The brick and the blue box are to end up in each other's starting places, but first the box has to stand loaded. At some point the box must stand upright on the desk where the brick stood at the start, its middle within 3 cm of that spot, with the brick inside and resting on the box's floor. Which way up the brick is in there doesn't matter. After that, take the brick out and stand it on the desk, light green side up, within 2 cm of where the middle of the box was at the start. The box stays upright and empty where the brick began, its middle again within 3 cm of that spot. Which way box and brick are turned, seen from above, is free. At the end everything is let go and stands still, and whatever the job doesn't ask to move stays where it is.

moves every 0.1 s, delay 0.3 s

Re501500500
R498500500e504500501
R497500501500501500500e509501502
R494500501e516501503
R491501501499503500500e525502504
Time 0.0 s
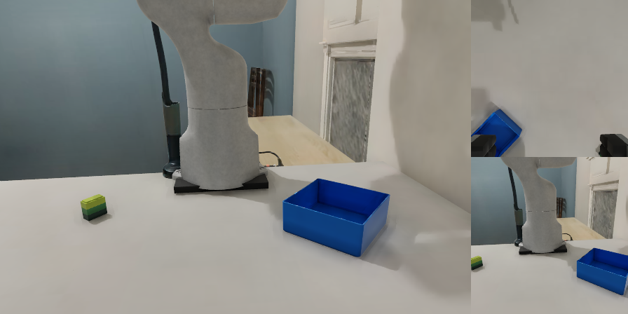C518 R497482315498600500400498494078e493397431

R489501502499503500500e532503504
R487503503499504500500e538505504
R484504504499504500500e543506502
R482507505499505500500e548508500
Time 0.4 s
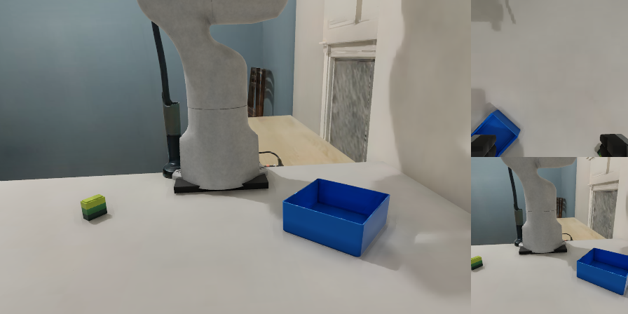C518 R495482315497600500400497496078e497397430

R479510506500506501500e553509497
R476514508500507501500e557511493
R473518509501507502500e560513487
R470522511501508502500e561515481
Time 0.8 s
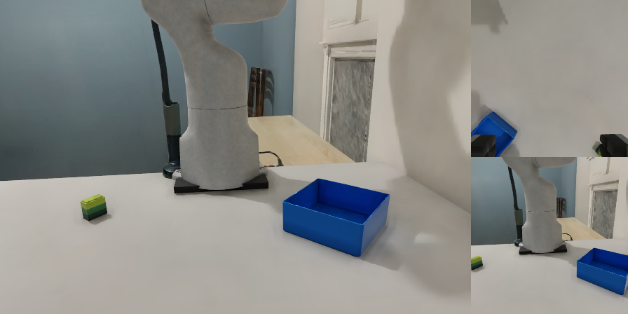C518 R491483315497600501400497500078e508398428

R467526513502509502500e561517474
R463530514502509502500e560519467
R460534517503510503500e558521459
R458537519504510503500e555523452
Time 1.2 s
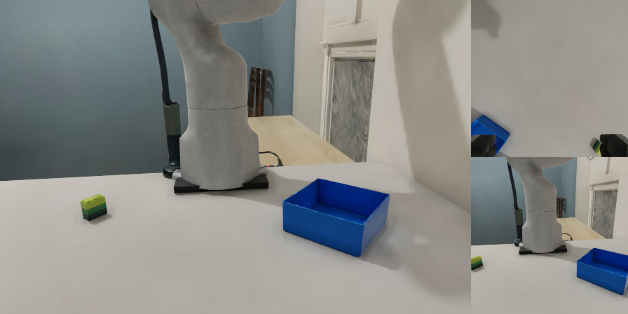C518 R484488316497600503400496508078e523400421

R456540523505511502500e550524445
R455542527505512502500e544526440
R454544531506512501500e537527436
R455545536506513501500e530528433
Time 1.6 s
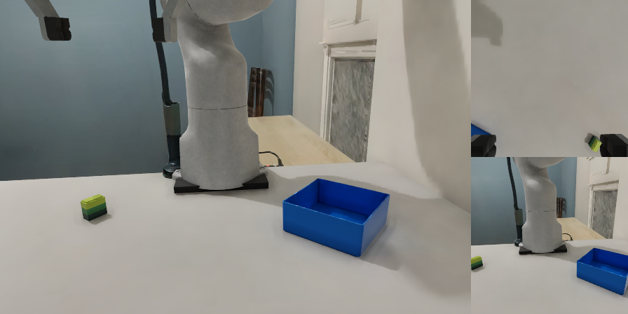C518 R473499320497600509402496517078e537404407

R457546539506513500500e522528431
R459546543506513499500e515529431
R463545546506512499500e508529431
R466543548506512498500e501529433
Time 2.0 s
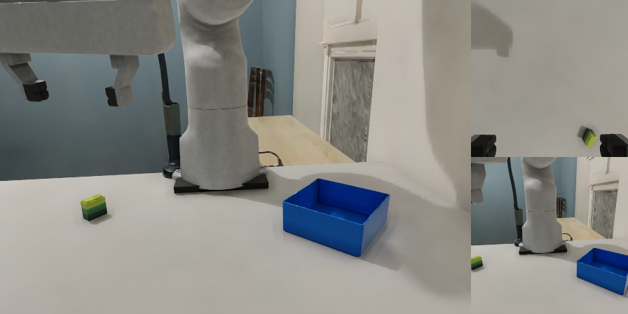C518 R462511327500599515404496528078e544409391

R471541549506512498500e496528437
R475539548506512498500e491527441
R480536547505511498500e488526446
R484532544504510498500e486524452
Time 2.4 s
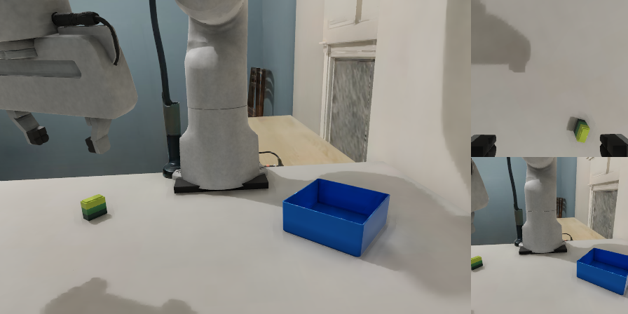C518 R451526342507597521409498541078e543416369

R488528541504509498500e486523458
R490524536503508498500e487521464
R493520531502506499500e488518470
R494516525502505499500e491516477
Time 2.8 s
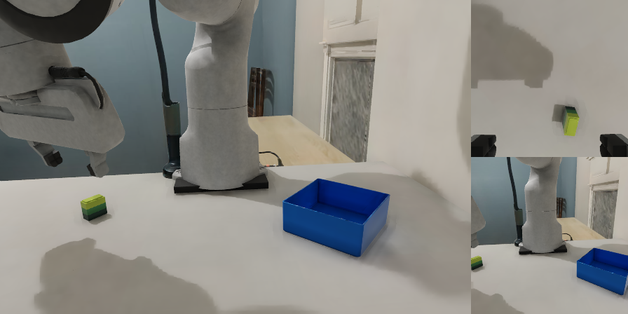C518 R447535353513596524413499550078e539420356

R496511518501503500500e495513484
R497507511e499511490
R497504507
R497502505
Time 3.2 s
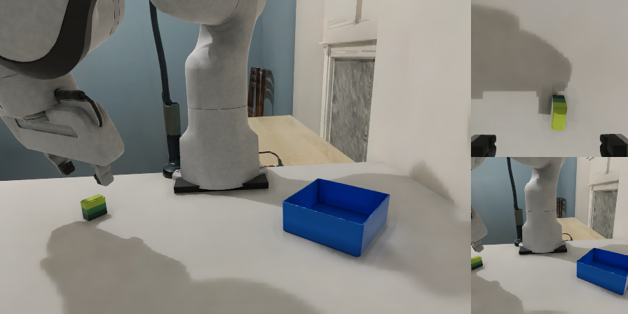C518 R446541362519595526417501556078e534423348

R497502505
R497502505
R497502506
R498501505
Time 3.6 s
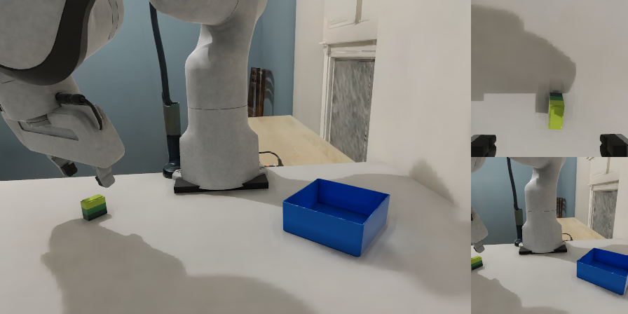C518 R446541362519595525417501556078e533424347

R498500503
hold
hold
R501500498
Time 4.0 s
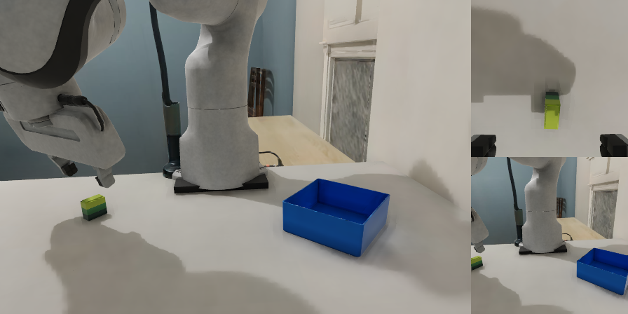C518 R445542364517595526417499556078e534426346

R501500498
R501500498
R501500498
R501500498
R501500498
R501500498
R501500498
R501500498
R501500498
R501500498
R501500498
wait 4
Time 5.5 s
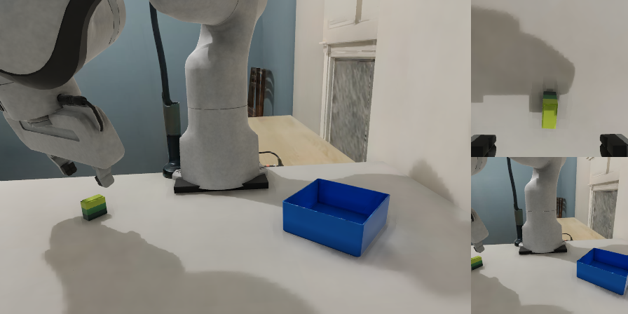C518 R445542363517595526417500556078e534426345

R501506500500502500471
R502512500500504500471
R502519501500504500486
R501523501501504500507
R499519501
R498517501
R497515501
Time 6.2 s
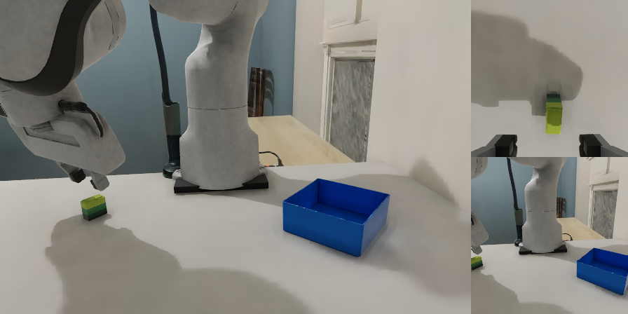C518 R446546363520595524420501560050e532427343

R497514502
R498513503e500513491
R498510504501498502500e502513492
R497509505502498503500
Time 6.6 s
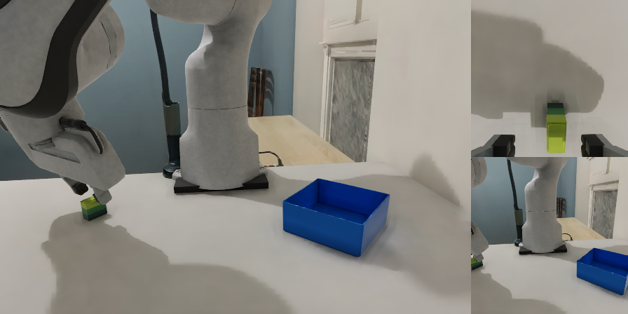C518 R446550363521595524421502561050e529428340

R495509508502498503500
R494510509503498503500
R494508509503498503500
R493506508504499503500
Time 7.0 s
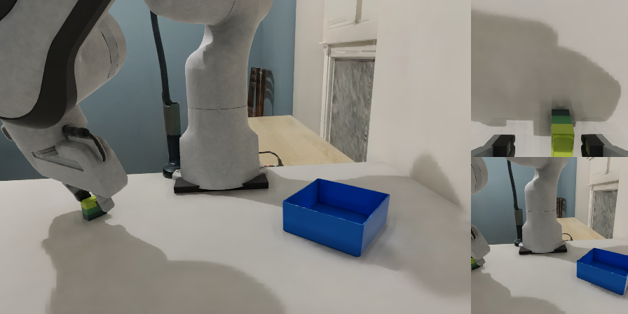C518 R447552363522595522421504561050e527429338

R493504507504498504500
R493503506504498504500
R493503506504498504500
R493503507504498504500
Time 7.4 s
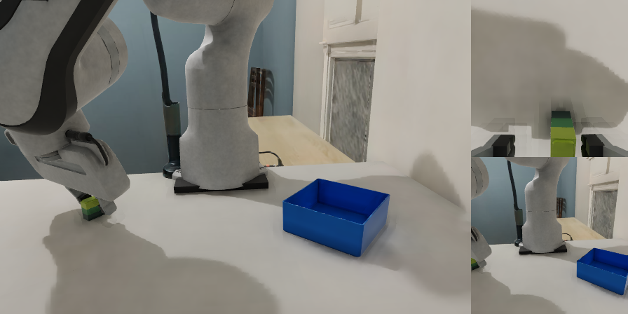C518 R447554363522595522421505561050e526430338

R494502506503499503500
R495502505503499503500
R496501503
hold
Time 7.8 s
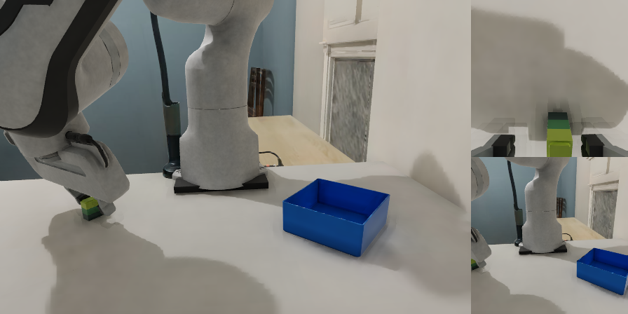C518 R446554364520595523420502560050e527431337

hold
R502499498
R503499498
R504499498
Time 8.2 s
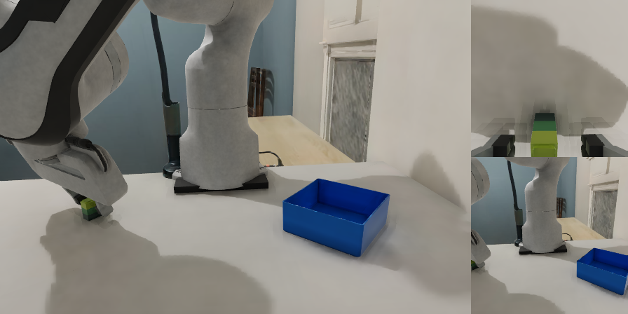C518 R444555365518595526420498560050e528434336

R503499499
R503499499
R503498500
R503498500
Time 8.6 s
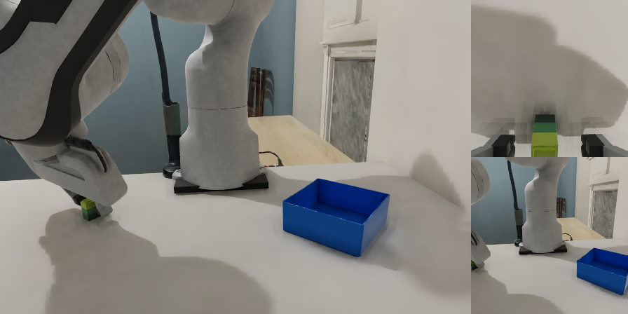C518 R445555365517595526419499559050e529434336

R502498500
R502498501
R502499501
R502499501
R502499501
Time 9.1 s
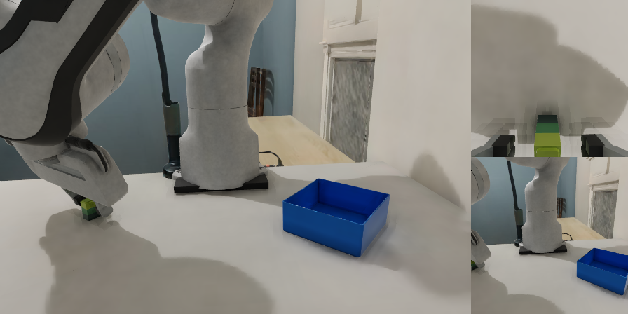C518 R445555365518595526420499559050e529434336

R502499500
R502500499
hold
hold
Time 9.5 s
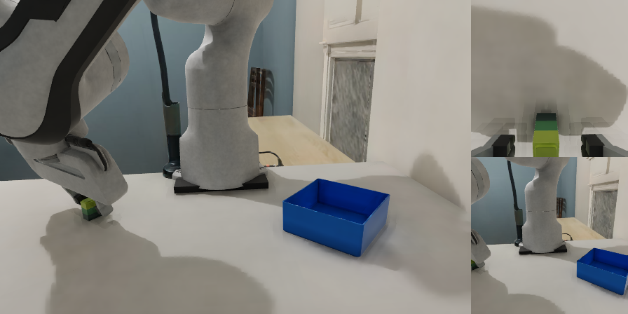C518 R445554365518595525420499560050e529434336

hold
hold
hold
R499500501500500500460
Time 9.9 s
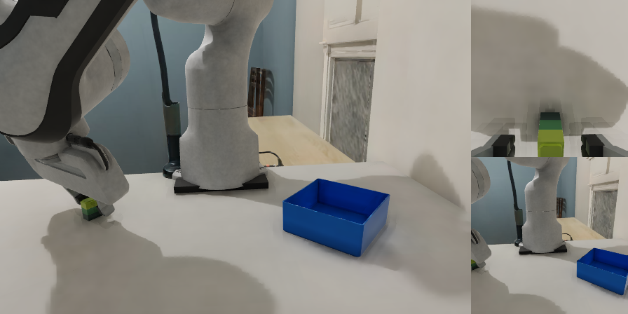C518 R446554365519595525420500560050e528433337

R499500501500500500460
R499500501500500500474
R499500501500500500493
R499500500500500500493
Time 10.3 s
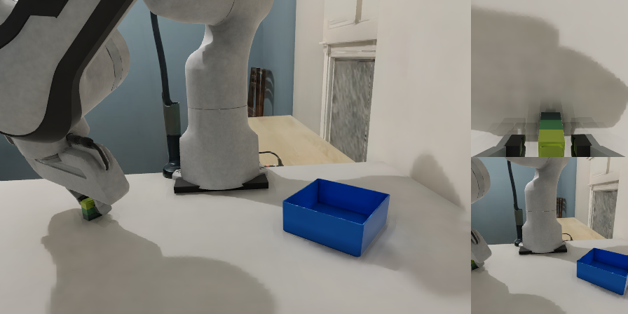C518 R446554365519595525420500560025e528433337

R499500500500500500493
R499494500
R499488500
R500481498
R503476497
R507478495
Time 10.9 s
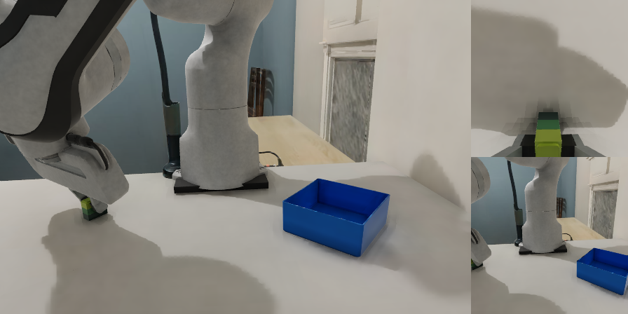C518 R445554365518595524420500560015e529432337

R509481494
R509489496
R507494499502499498490
R505497501503499498490
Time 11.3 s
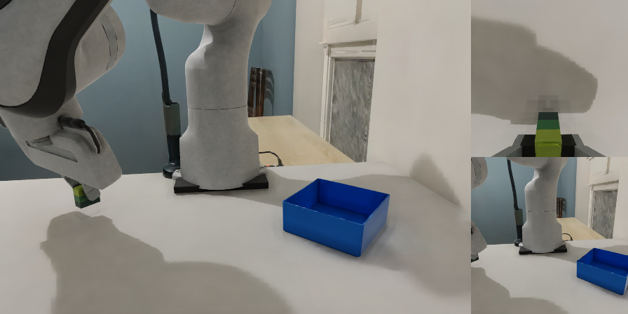C518 R444547363517596523420500561015e531429341

R503498502503499498490
R503498501502499498490
R502498500
R502498500
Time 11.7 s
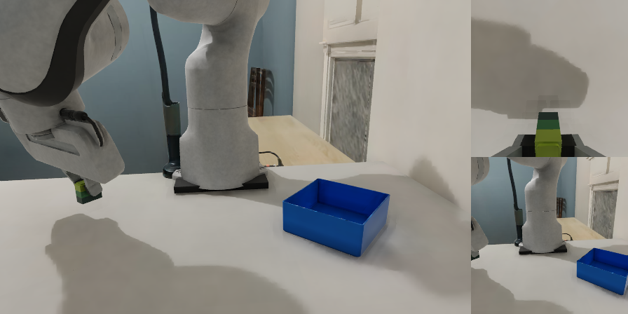C518 R445546363517596523420500560015e533428343

R501498499
R500499498
R500500498
hold
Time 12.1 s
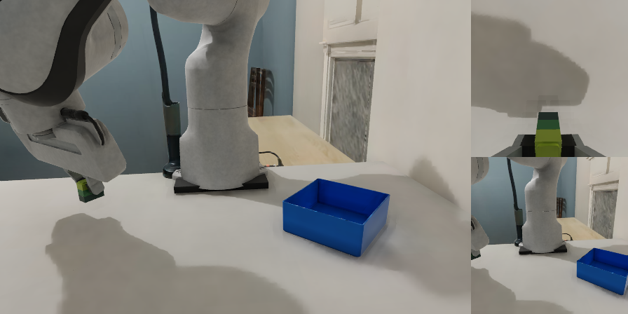C518 R446546363519595525420500560015e533428343

hold
hold
hold
R500500497e501500501
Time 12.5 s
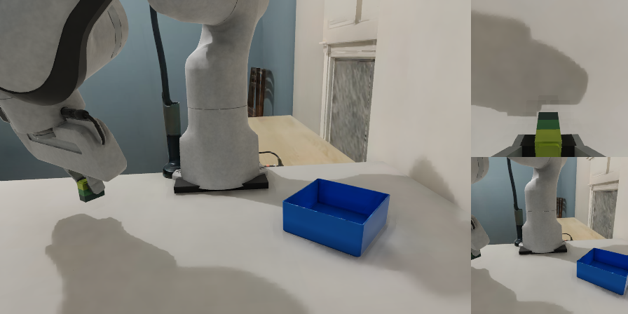C518 R446546363519595525420500560015e533427344

R503499492e505498505
R509498485499499501490e510494513
R516496476499498502490e515488523
R525494468498497503490e520482534
R534493462497496503490e521476544
R543492459496495503490e519471552
R550492459496495502490e515468558
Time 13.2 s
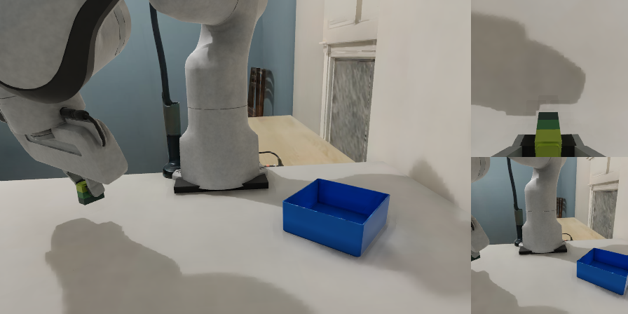C518 R449545357517595525419499559015e537426348

R558492462496495502490e508465562
R564492467496495501490e501464564
R570493473496496500490e494463565
R574494481496496499490e486463563
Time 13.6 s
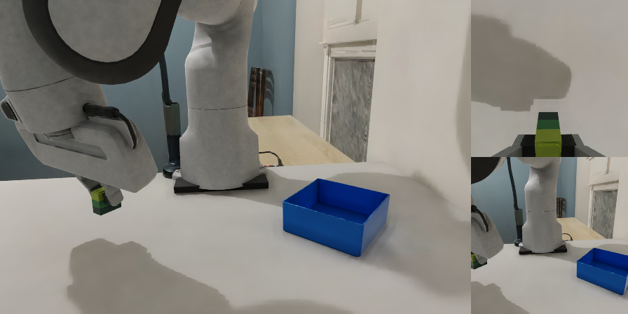C518 R461543345514596523417499556015e543421360

R577494490497496498490e478464560
R577495498499496498490e472465555
R576497506500496497490e466468548
R573498513501497497490e463470540
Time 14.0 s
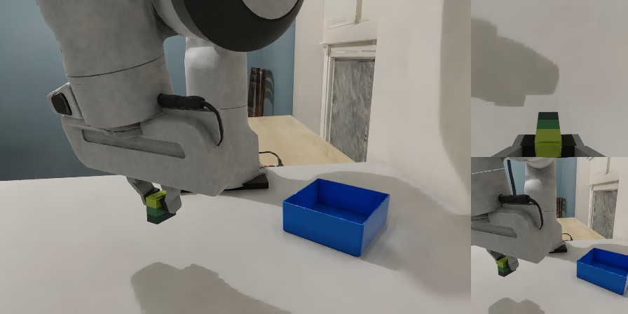C518 R482540334512597521414500552015e545412379

R568499519502497497490e461473532
R562500524502498498490e461476524
R555501526503498498490e462479517
R547502528503498499490e465482510
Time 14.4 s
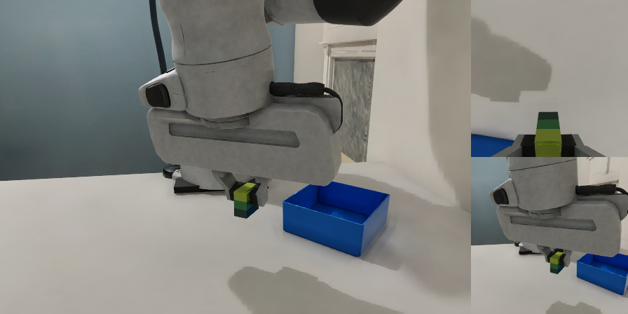C518 R509538334514597522412501548015e537404396

R538503527503498499490e469485504
R530503524e473487500
R521503520502499500490e478490497
R511503514e484493495
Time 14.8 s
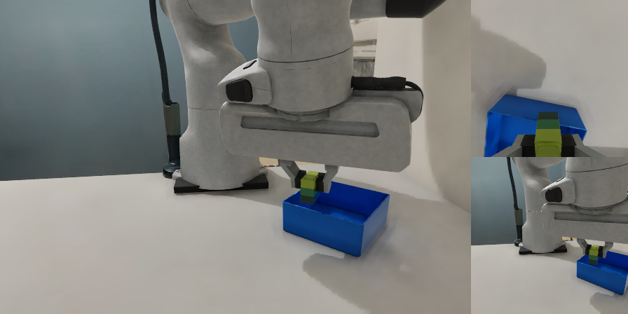C518 R526538341514596526411501546015e529399403

R504503508e489495494
R498503503
R496502501
R496502500
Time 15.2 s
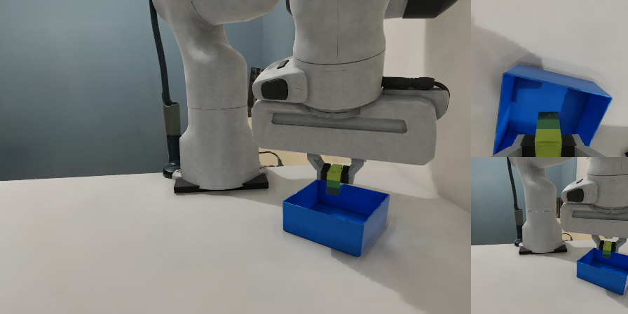C518 R533538346514595529411499545015e525397404

R496502500
R497502501
R498502501
hold
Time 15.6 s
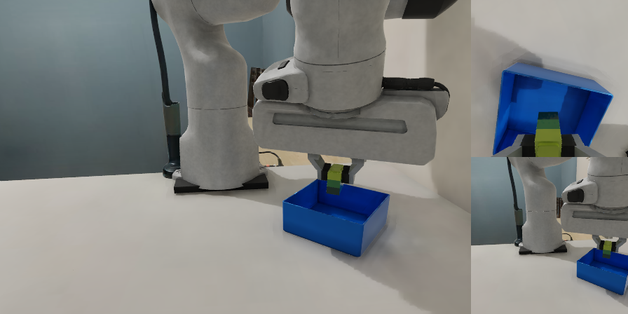C518 R532538346514595528411500545015e524397404

hold
hold
hold
hold
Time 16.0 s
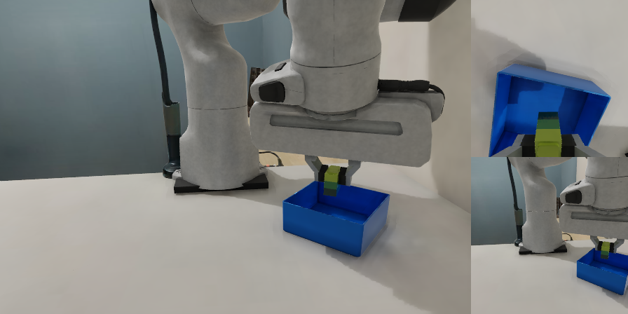C518 R532539347514595528411500545015e523396403

hold
R500502498500501500490
R500505498500502500490
R500507497500503500490
R500510498501504499490
R502510498501505499490
R503509498501505499490e499500479
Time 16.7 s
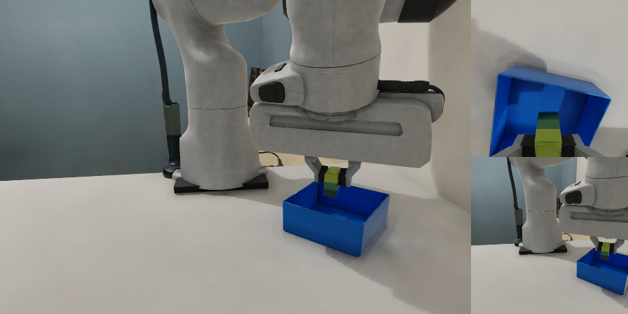C518 R532539346513595527411500546015e522396401

R505508499501504498490e503502485
R505507498501503499490
R506507497
R505507497
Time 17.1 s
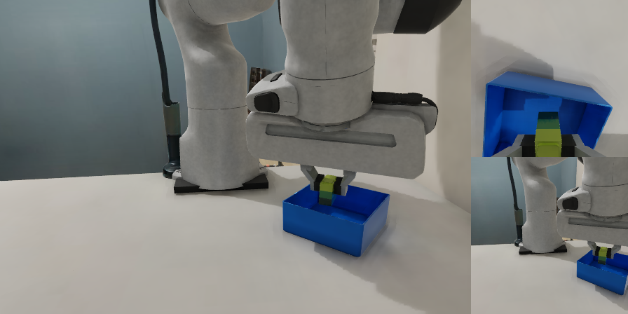C518 R531542346514595527412499548015e522396395

R504509497499503498490
R503510497
R501513497
R500515496
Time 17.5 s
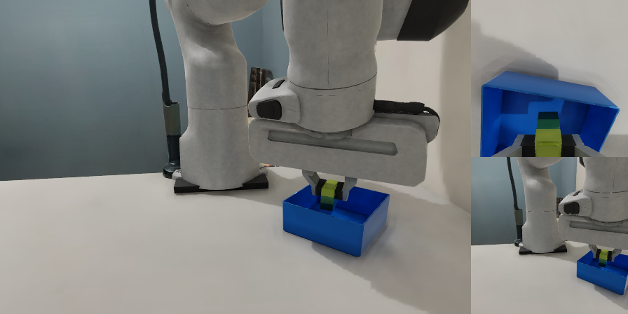C518 R532544346514595528413499549015e523396392

R498517496e545522507
R497518497e547523509
R496518498
R497517498
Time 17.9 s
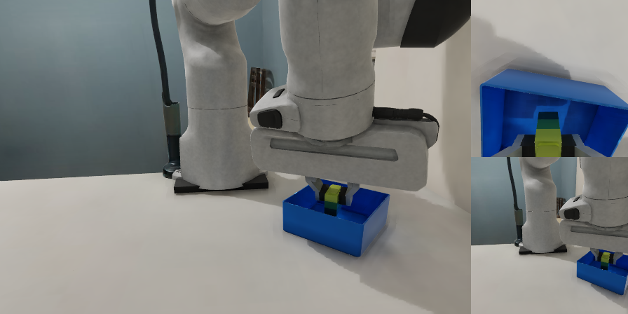C518 R533546347518595527413502550015e526398391

R497517499
R498517500
R498514500
R498512499
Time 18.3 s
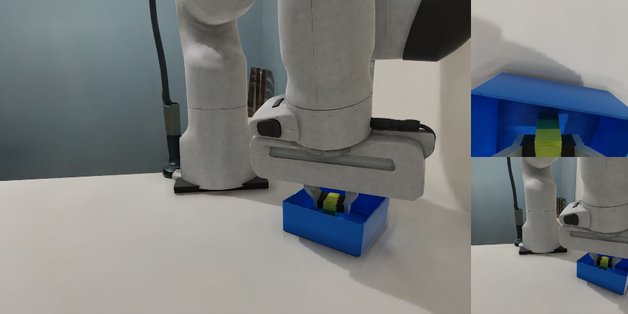C518 R532549347516595527413501550015e532401392

R499509498
R499508498
R500508498
R499508498
